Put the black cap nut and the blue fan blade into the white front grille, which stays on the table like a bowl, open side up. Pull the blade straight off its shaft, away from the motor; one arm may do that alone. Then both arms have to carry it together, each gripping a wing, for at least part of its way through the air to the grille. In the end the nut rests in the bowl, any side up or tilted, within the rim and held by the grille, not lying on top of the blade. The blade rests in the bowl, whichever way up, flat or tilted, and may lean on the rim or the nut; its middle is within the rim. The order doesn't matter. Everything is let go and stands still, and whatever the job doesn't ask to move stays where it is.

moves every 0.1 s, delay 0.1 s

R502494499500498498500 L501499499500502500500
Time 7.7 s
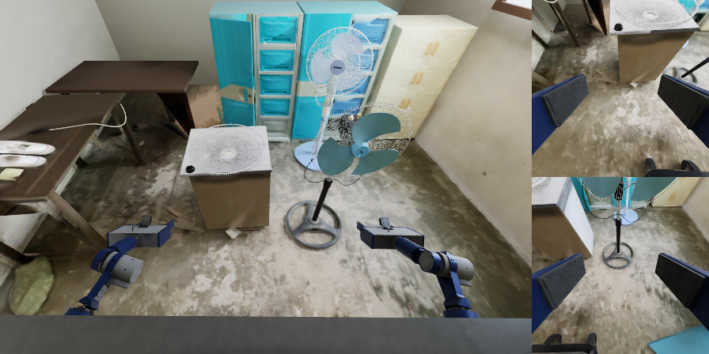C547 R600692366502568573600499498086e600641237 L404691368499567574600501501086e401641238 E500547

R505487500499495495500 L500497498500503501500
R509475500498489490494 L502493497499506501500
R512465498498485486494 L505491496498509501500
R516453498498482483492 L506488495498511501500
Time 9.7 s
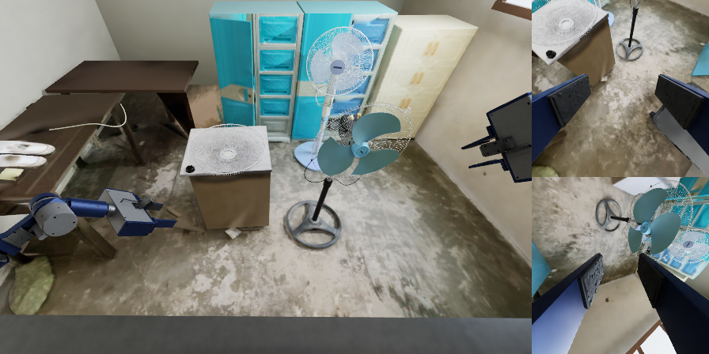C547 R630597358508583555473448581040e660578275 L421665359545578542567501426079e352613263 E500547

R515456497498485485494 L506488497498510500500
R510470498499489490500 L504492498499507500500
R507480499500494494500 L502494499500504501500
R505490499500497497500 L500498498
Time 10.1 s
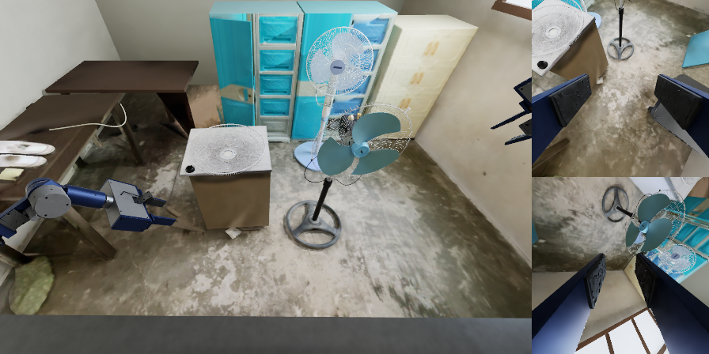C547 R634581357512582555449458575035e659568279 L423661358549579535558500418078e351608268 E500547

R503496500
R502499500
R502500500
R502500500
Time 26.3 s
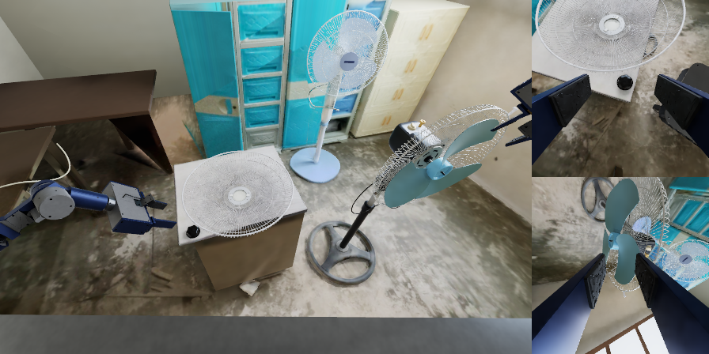C547 R635583358514584553447461575035e657569283 L423665357549580534557500418078e352610268 E500547

R491506529489505495500 L509536503
R489505532488505495500 L511540503499501500500
R490506531488505494500 L511539503
R491504523491504496500 L508529503
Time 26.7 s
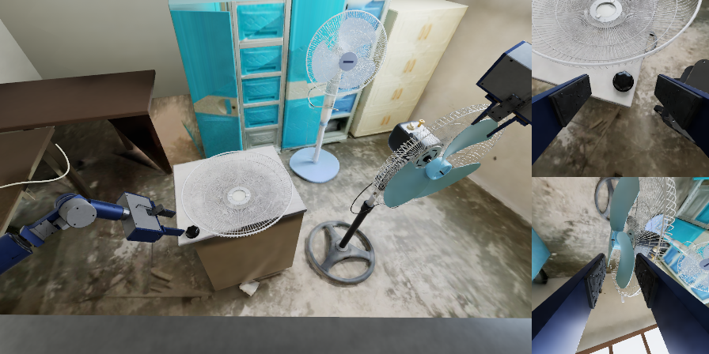C547 R633585370524590537451478584035e644565297 L427680359550580533555500417078e357615268 E500547

R494502515495503498500 L506519502500501499500
R498500507 L503508501
R499500502 L501502500
hold
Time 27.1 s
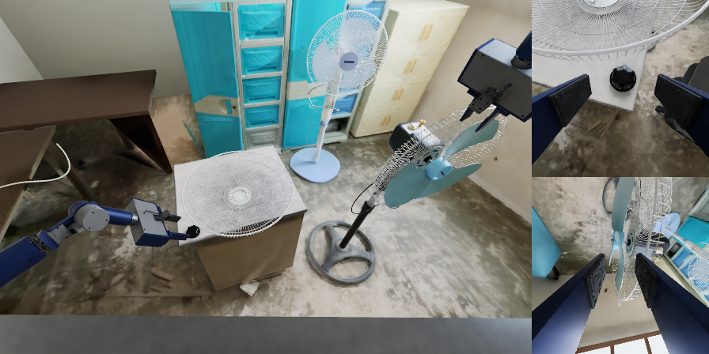C547 R631586375528591530454485587035e635560303 L428687359550580532554500416078e361618269 E500547

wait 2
L502502501
L503504501
L506508503
L507511505
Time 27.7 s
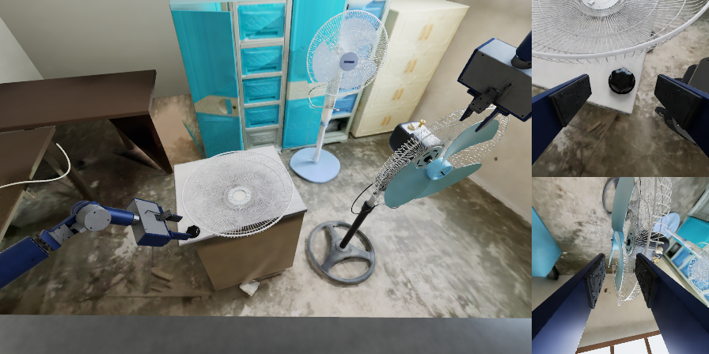C547 R631586375528591530454485587035e635560303 L430687360551580532554499416078e362619269 E500547

L510514506500499500493
L511515507500499501493
L511514506500500501495
L509512506
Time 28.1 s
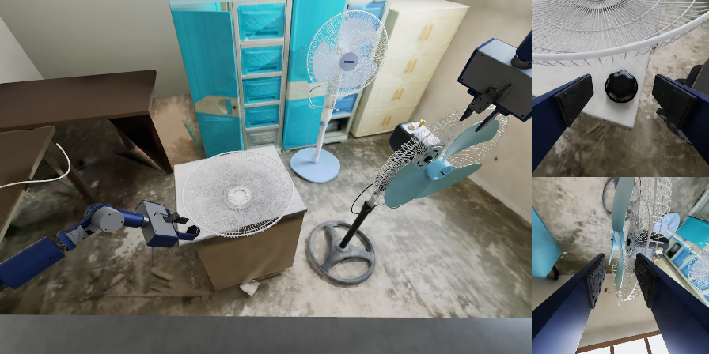C547 R631586375528591530454485587035e635560303 L434693362550580532555499416072e366621271 E500547

L506509504
L504506503
L502503501500499500460
L501501500500499500460
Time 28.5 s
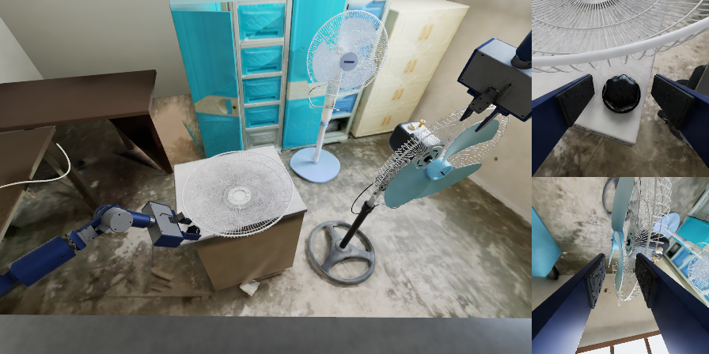C547 R631586375528591530454485587035e635560303 L436697364550580533555500417059e369622273 E500547

L500500500500500500460
L500500500500500500460
L500501500500500500460
L500501500500500500460
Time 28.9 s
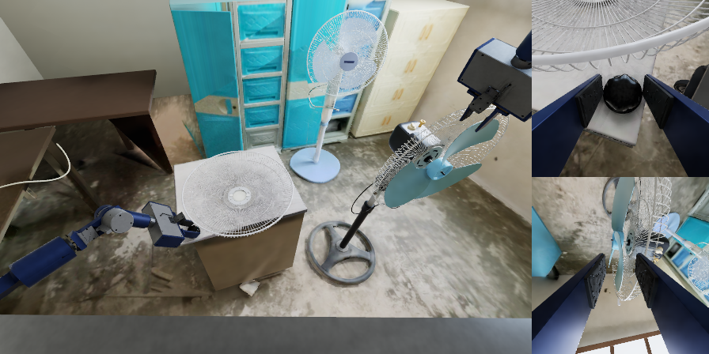C547 R631586375528591530454485587035e635560303 L436697364549580533556500417048e370622273 E500547

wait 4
L498498498
L496495496
L492488492
L489483490
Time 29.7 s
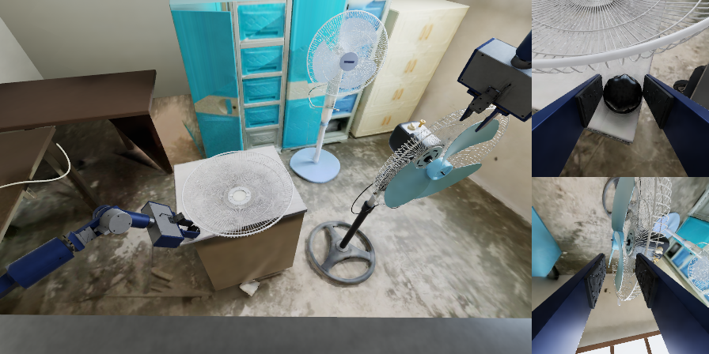C547 R631586375528591530454485587035e635560303 L436695362550580533555500417048e368622272 E500547

L490473490
L491465491
L501465499501498500490
L512468506501496500490
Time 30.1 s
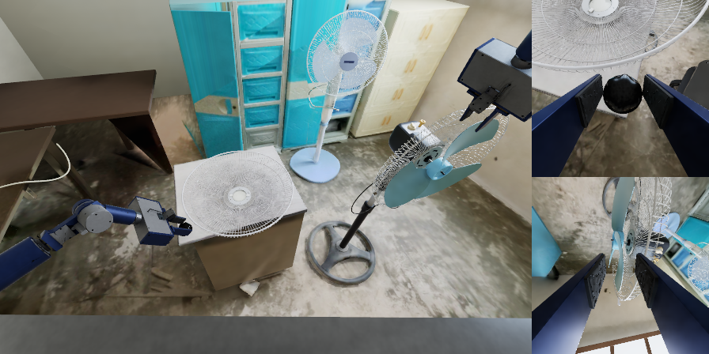C547 R631586375528591530454485587035e635560303 L432682359549580534556500417048e362619269 E500547

L526477514500493500490
L535486520500490500490
L544493524501488500490
L547498527501487500490
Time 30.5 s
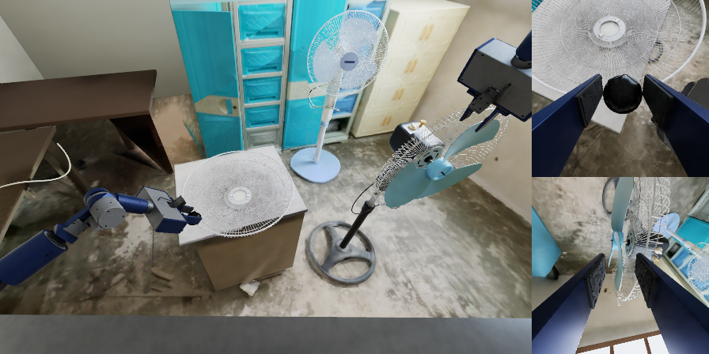C547 R631586375528591530454485587034e635560303 L443674365545580540567500425048e371622274 E500547

L547504526501488500490
L545508524501490500490
L540517521500494500490
L536523519500496500490
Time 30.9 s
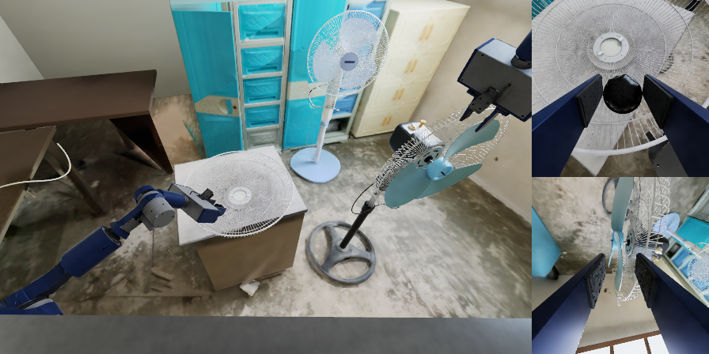C547 R631586375528591530454485587034e635560303 L462677375538580547578500437048e392627280 E500547

L527526514
L521527510
L511522507
L506516504
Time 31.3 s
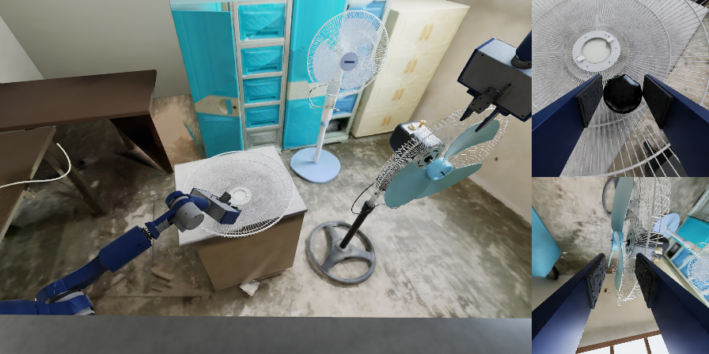C547 R631586375528591530454485587034e635560303 L472688380536580547579500439048e404627283 E500547

L503510502
L502505500
L500502500
hold
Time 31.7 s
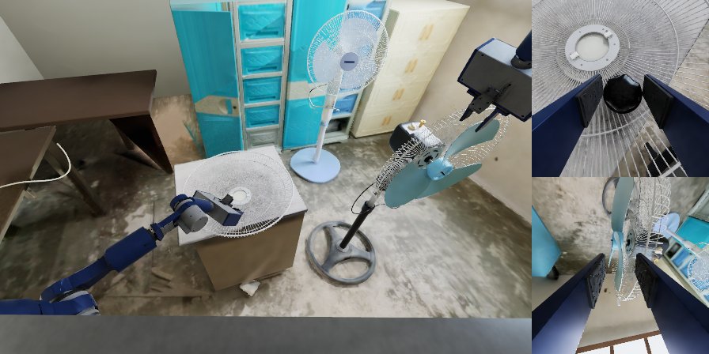C547 R631586375528591530454485587034e635560303 L473692381536580548579500439048e406627284 E500547

hold
hold
L500501500500500500516
L500501500500500500516
L500501500500500500511
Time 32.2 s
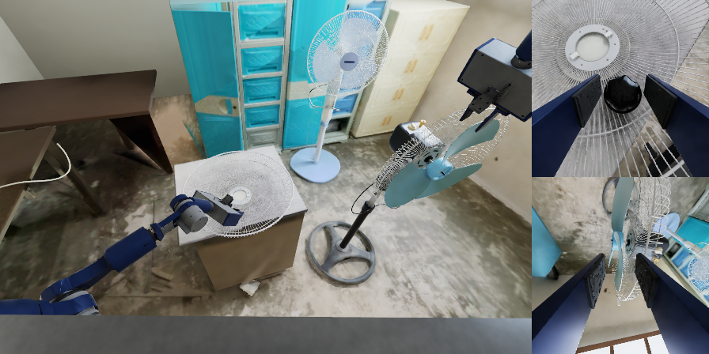C547 R631586375528591530454485587034e635560303 L473692381536580548579500439058e406627284 E500547

hold
hold
hold
L498497498
L497493496
